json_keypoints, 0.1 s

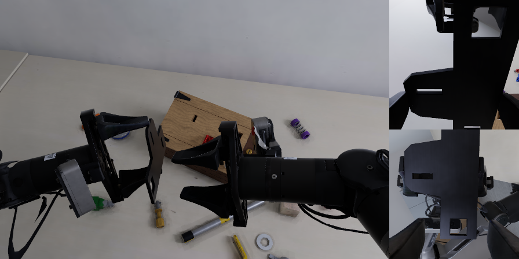R 206 -12 315, -1 96 -27, -39 -25 -89, 56. L 251 64 295, 46 -89 4, -37 -24 -90, 86. Camera 9 -63 697, 59 12 -80, 20 -98 0
{"right": {"points": [206.8, -127.9, 346.7, 220.9, -2.8, 348.4, 191.3, -21.8, 280.7]}, "left": {"points": [195.7, 169.9, 290.1, 231.4, 51.2, 247.4, 270.9, 76.1, 342.3]}}

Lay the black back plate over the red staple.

{"right": {"points": [208.8, -124.9, 341.7, 224.3, 0.1, 343.9, 193.5, -18.6, 275.8]}, "left": {"points": [195.6, 171.2, 290.0, 238.9, 57.4, 264.9, 263.6, 72.7, 323.5]}}
